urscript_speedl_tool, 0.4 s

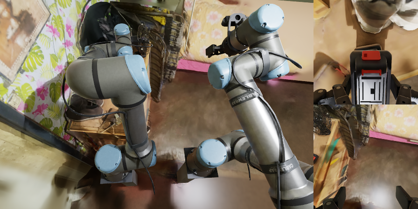R 278 559 559, -5 88 47, 100 1 8, 87. L -166 882 735, 0 100 0, 44 0 90, 68. Camera 988, 1 87 48, 100 -1 0

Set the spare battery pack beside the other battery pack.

speedl(in_tool([0.000, 0.000, 0.000, 0.00, 0.00, 0.00]), a=5) # right
rq_move(2) # right
speedl(in_tool([-0.017, -0.106, -0.072, 0.01, 0.00, -0.31]), a=5) # left
rq_move(174) # left
